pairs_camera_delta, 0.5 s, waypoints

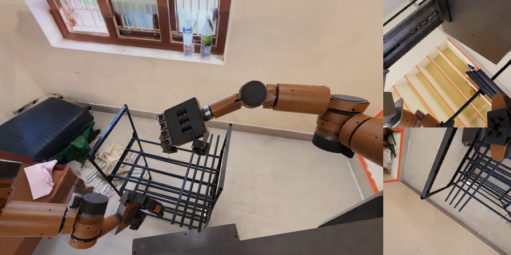R -19 73 697, 28 45 85, 88 23 -42, 70, tips -95 -70 152, -116 -140 153, -93 -161 153, -37 -90 43, -19 -109 35. L -146 373 811, 98 15 -13, 0 64 76, 71, tips -95 70 152, -117 142 153, -94 163 152, -37 90 43, -18 109 36. Base. Head -8 50. Camera 947, 0 -65 -76

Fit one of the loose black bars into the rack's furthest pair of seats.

R: position x=+2 y=+8 z=+9 rotation rx=-0.2 ry=-0.3 rz=+0.4 grip=-26 thumb thumb_x=+0 thumb_y=-5 thumb_z=-5 index index_x=+16 index_y=+20 index_z=-3 middle middle_x=+17 middle_y=+22 middle_z=-3 ring ring_x=+0 ring_y=+0 ring_z=-1 little little_x=+0 little_y=+0 little_z=+0 | L: position x=+28 y=-16 z=+19 rotation rx=-0.2 ry=-0.3 rz=-0.9 grip=-31 thumb thumb_x=+0 thumb_y=+7 thumb_z=-6 index index_x=+20 index_y=-25 index_z=-4 middle middle_x=+20 middle_y=-27 middle_z=-4 ring ring_x=+0 ring_y=+0 ring_z=+0 little little_x=+0 little_y=+0 little_z=+0 | head pan=+0.0 tilt=-0.1
